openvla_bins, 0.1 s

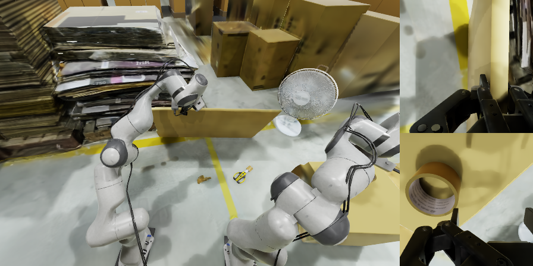R 793 129 802, 22 53 82, -67 -53 52, 82. L -119 -146 1017, -37 30 88, -1 -95 32, 19. Camera 1152, 3 -67 -75

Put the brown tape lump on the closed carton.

127 126 129 128 127 127 241 128 128 128 128 128 128 0
